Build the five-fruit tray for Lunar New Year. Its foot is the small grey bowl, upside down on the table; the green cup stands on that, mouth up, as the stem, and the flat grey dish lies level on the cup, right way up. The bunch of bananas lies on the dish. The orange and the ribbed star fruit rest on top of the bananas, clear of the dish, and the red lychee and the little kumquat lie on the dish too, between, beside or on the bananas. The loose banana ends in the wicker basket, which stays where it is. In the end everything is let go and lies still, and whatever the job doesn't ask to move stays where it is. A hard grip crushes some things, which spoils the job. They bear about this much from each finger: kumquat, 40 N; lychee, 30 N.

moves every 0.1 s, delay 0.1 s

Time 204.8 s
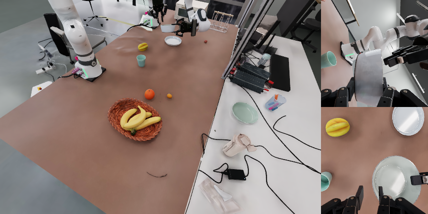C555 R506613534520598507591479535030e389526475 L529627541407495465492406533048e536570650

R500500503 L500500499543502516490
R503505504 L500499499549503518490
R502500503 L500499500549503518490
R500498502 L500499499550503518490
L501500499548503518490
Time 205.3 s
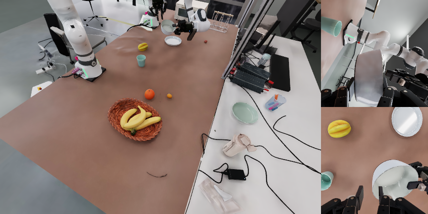C555 R505611534520598508591479536030e387526475 L529627541407495464521411458048e536570649

L501499500529502511490
L501500500530502511490
L500501500543503515490
L500499499549503518490
L500499499549503518490
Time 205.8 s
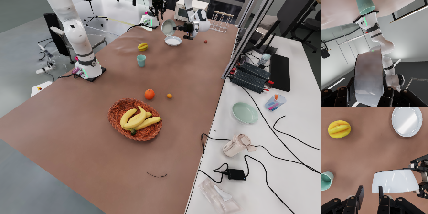C555 R505611535519598508591479536030e387526475 L529627541407495465535472411048e535570649

L501499500550503518490
L501500500548503517490
L500499499529502511490
L500499499530502511490
L500501500544502516490
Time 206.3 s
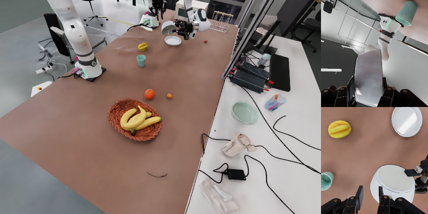C555 R505611535519598508591479536030e387526475 L529627541407495465528552419048e534570648

L501513501534500509490
L500525501519499501490
L499534503516498498490
L500533503516498498490
L500533503516498497490
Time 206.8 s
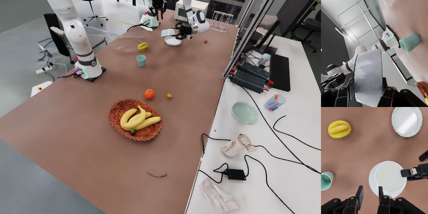C555 R505611535519598508591479536030e387526475 L529637541408503462521586454048e533571647

L500532503516498498490
L500534502516498498490
L500534503516499498490
L501533503516499498490
L501532502516498498490
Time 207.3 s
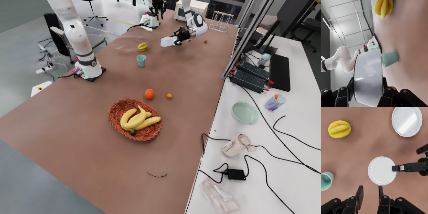C555 R505611535519598508591479536030e387526475 L529654543409517461525595483048e531572644

L501534502516498497490
L500533502515499497490
L500519501509500498490
L501516500505500499490
L502518502505500500490
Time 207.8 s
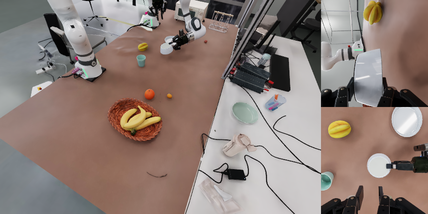C555 R505611535519598508591479536030e387526475 L529668544411528464528596506048e529576641

L501522501505500499490
L500514499
L500508499
L501508501
L501512501
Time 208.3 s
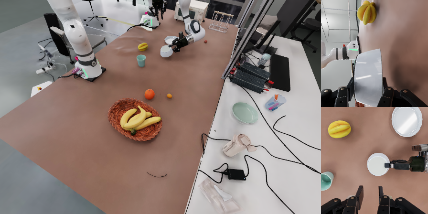C555 R505611535519598508591479536030e387526475 L529675544412531465528595511048e530580640

L500510500
L500507499
L500507499
L500509499
L500506499
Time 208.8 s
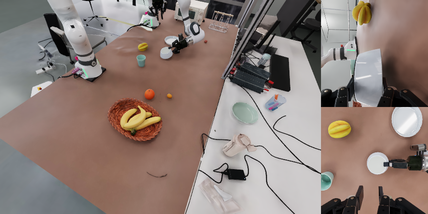C555 R505611535519598508591479536030e387526475 L529680545411531465529595512048e530582639

L501502499500500500534
L501500499500500500534
L501501500500500500534
L500501500500501500524
L500501500500501500514
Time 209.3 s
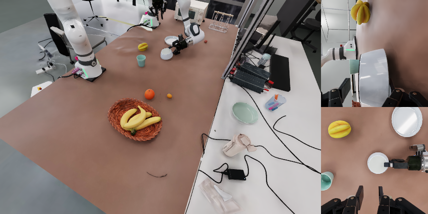C555 R505611535519598508591479536030e387526475 L530681544412531465529595512073e530584639

hold
hold
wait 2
L498503500502500494500
L496505499505500488500
L495506499506499483500
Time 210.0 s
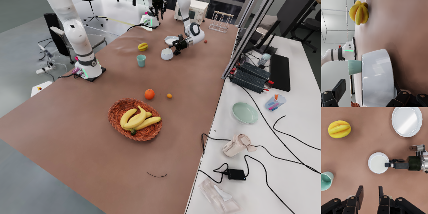C555 R505611535519598508591479536030e387526475 L530682544413536466533593513082e529582638

L494503499506500484500
L499505502506500485500
L501505502506500486500
L505503504503499492500
L509500506
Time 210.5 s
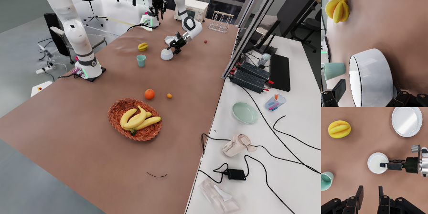C555 R505611535519598508591479536030e387526475 L529684544426561472557579522082e518572637

L516500508
L517499507
L517491505
L518484506
L519475508502501495460
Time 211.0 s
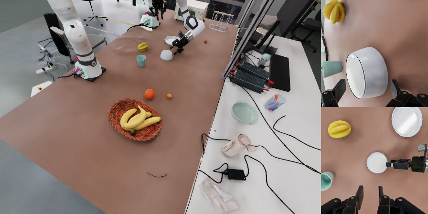C555 R505611535519598508591479536030e387526475 L537683547427562471557579523082e519570638

L516470508504500491460
L505470503505500487460
L498476502506500485460
L497490502504500491465
L498497501501500497476
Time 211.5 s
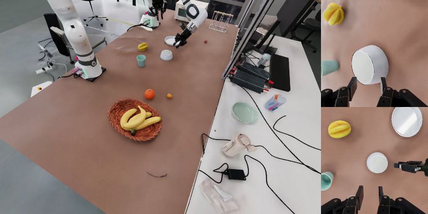C555 R505611535519598508591479536030e387526475 L542670549439576477571565528041e514560642

L503503503499499501486
hold
L497498499
L498499500
hold
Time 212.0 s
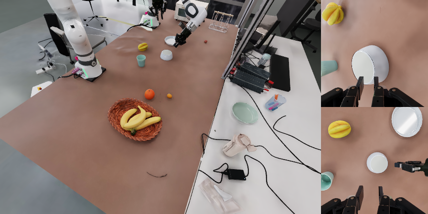C555 R505611535519598508591479536030e387526475 L542670549440577477571564528022e512559642

hold
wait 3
L503501504501501499500e502500501
L512505517501504498500e508498505
L524509535501507496500e516494512
L534512552501510495500e523491519
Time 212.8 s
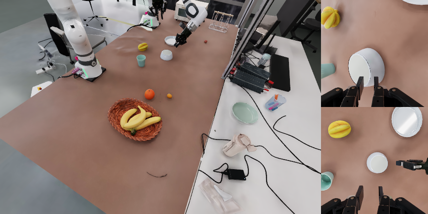C555 R505611535519598508591479536030e387526475 L545671554441578479574562526022e514558644

L537511562501513494500e526488524
L536510565501516494500e525488527
L536508567501517493500e524488529
L534506566501518493500e521487530
L529503560501517494500e516487529
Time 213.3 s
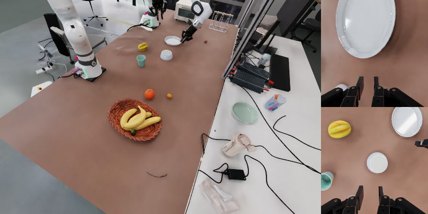C555 R505611535519598508591479536030e387526475 L564677587447585496585553505022e525553656

L524502551501515495500e512490525
L518502538500512496500e508493519
L510501522500507497500e504495512
L503500507e501498504
hold
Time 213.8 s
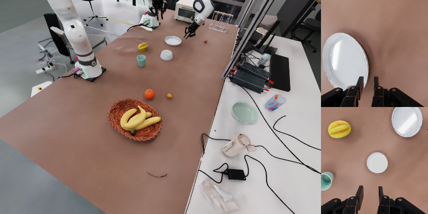C555 R505611535519598508591479536030e387526475 L574677607453588506587547487022e530548666

hold
hold
hold
R496518492500504504500e504501501
R484562471499514512500e512503503
R467609447498526520500e521505504
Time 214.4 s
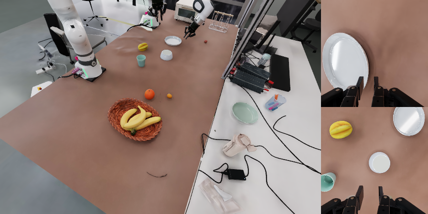C555 R503616532514599506594484530030e389526475 L574677607454588507587547487022e530548666

R449627435498532522500e526506503
R441606442498530519500e521506500
R454562463498520512500e511503498
R482520488499507504500e503501498
R499499503
